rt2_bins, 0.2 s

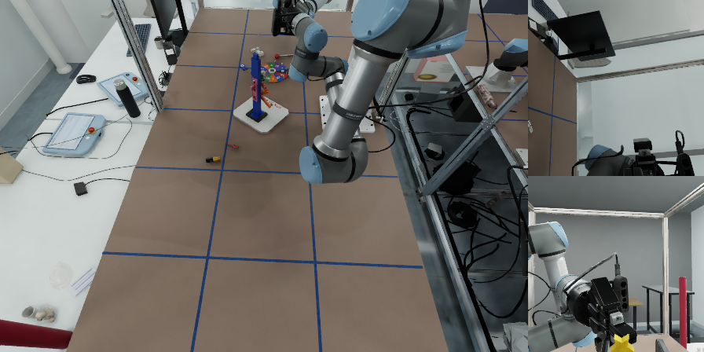R 343 -125 516, 17 98 7, 99 -17 -1, 44. L 352 -44 504, 35 -93 -11, -8 -14 99, 5. Camera 383 1114 1006, 2 -57 -82, -100 -4 0

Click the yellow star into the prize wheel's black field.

0 128 128 128 128 128 128 127 129 127 131 126 129 129 254
